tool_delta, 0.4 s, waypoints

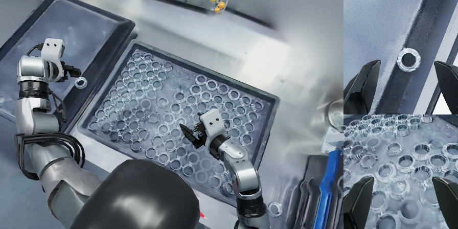R 58 602 189, -56 46 69, 82 17 54, 61. L -335 624 363, 5 88 47, 100 0 -10, 61. Camera 710, 0 94 33, 100 0 0

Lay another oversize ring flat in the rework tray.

R444561369450501525501 L500500500500500500501
